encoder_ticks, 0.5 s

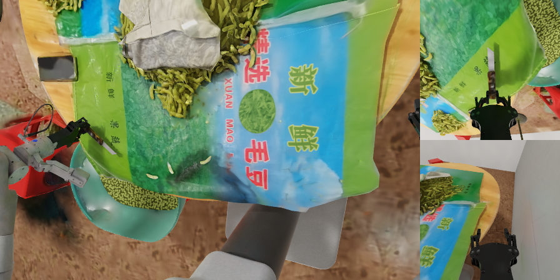R joints -3 15 22 -116 -14 54 50, 467 -339 151, 79 20 -57, 27 -96 3, 70. L joints 72 78 -53 -91 26 -38 -52, 299 547 48, 19 -6 -98, -80 57 -19, 19. Camera 524 -177 850, -23 35 -91, 5 -93 -37
2014,2215,2295,733,1894,2657,2622,70,2864,2935,1447,1015,2338,1613,1460,19

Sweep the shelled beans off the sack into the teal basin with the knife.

2014,2215,2295,733,1894,2657,2622,70,2889,3141,1554,1137,2222,1710,1466,0
